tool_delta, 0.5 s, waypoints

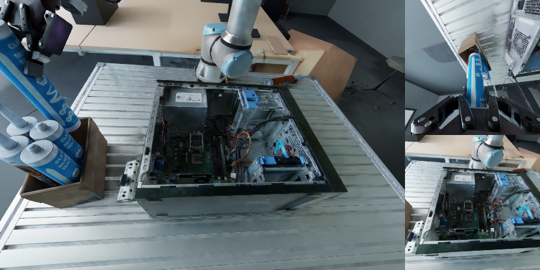R -293 178 256, -18 67 -72, 97 0 -23, 48. Camera 486, 8 80 60, 100 -10 0

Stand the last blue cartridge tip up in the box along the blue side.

R504500521500500500489
